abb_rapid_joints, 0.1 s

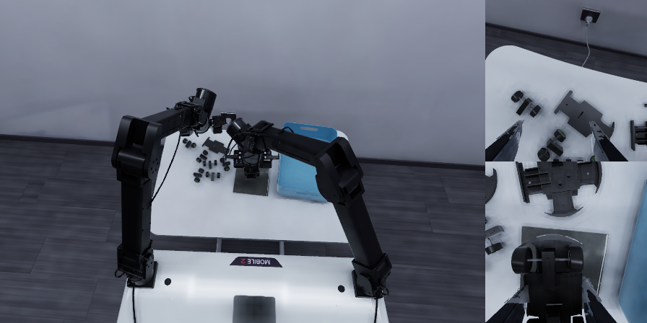R joints 45 130 103 -50 12 41, 370 16 82, 26 1 -97, 3 -100 0, 49. L joints -17 120 87 -26 -14 -22, 498 196 109, 50 8 -86, 16 -99 0, 61. Camera -169 36 938, 54 1 -84, 4 -100 1
T_ROB_R: MoveAbsJ [45.1,130.4,103.0,-49.8,11.7,41.3], vmax, fine, tool0;
T_ROB_R: g_MoveTo 48.9;
T_ROB_L: MoveAbsJ [-17.1,120.4,86.9,-26.4,-13.8,-22.0], vmax, fine, tool0;
T_ROB_L: g_MoveTo 60.5;

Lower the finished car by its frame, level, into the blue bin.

T_ROB_R: MoveAbsJ [41.2,127.0,102.7,-52.5,10.7,38.4], vmax, fine, tool0;
T_ROB_R: g_MoveTo 36.0;
T_ROB_L: MoveAbsJ [-19.6,123.2,89.7,-27.9,-14.7,-24.3], vmax, fine, tool0;
T_ROB_L: g_MoveTo 59.5;
